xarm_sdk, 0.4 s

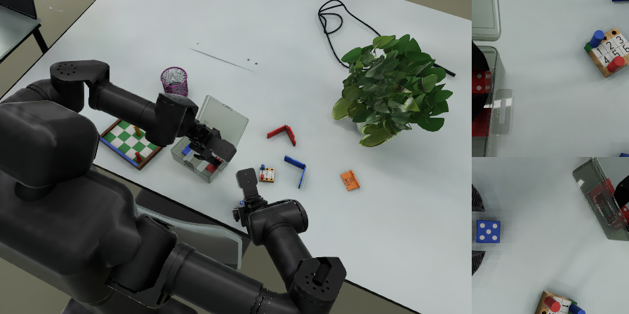R 335 -280 22, 37 35 -86, 69 -73 0, 38. L 456 -130 32, 26 -22 -94, -94 17 -30, 21. Camera -166 -492 1236, 46 23 -86, 44 -90 0
right.set_servo_cartesian([335.5, -280.2, 21.7, -179.8, -30.4, 43.3])
right.set_gripper_position(340)
left.set_servo_cartesian([455.8, -129.6, 32.5, -162.0, -9.4, -103.5])
left.set_gripper_position(192)

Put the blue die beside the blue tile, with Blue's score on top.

right.set_servo_cartesian([334.4, -280.3, 20.7, -179.9, -30.2, 42.8])
right.set_gripper_position(121)
left.set_servo_cartesian([455.6, -129.8, 31.1, -161.8, -9.4, -103.5])
left.set_gripper_position(314)
